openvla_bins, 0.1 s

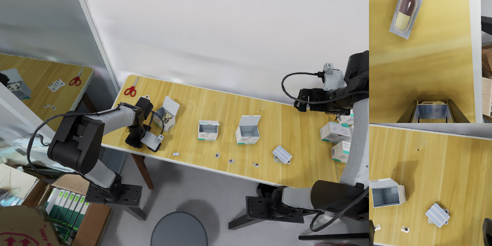R 413 -58 685, 0 5 100, 100 9 0, 98. L -188 88 925, -3 50 87, -41 79 -46, 25. Camera 862, 2 -51 -86

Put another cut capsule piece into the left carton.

128 128 128 128 128 128 255 128 124 120 129 124 117 61
